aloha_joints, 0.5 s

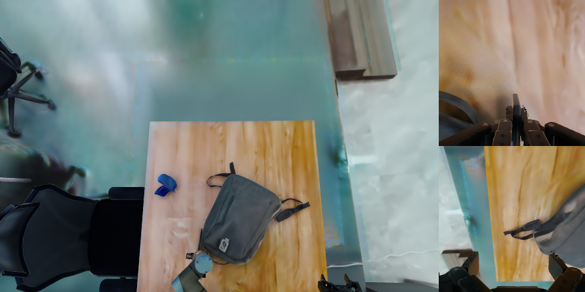R joints 45 -127 111 -96 -70 -41, 373 -408 416, 48 1 -87, 0 100 1, 88. L joints 44 -85 122 -121 -81 -38, 416 177 76, 3 21 -98, 13 97 21, 10. Camera 548 -8 1710, 27 4 -96, 1 -100 -4
[0.776, -1.477, 2.136, -2.113, -1.414, -0.658, 0.12, 0.781, -2.222, 1.943, -1.672, -1.223, -0.707, 1.00]

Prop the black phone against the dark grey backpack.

[0.768, -1.473, 2.131, -2.110, -1.415, -0.666, 0.00, 0.781, -2.222, 1.943, -1.672, -1.223, -0.707, 1.00]
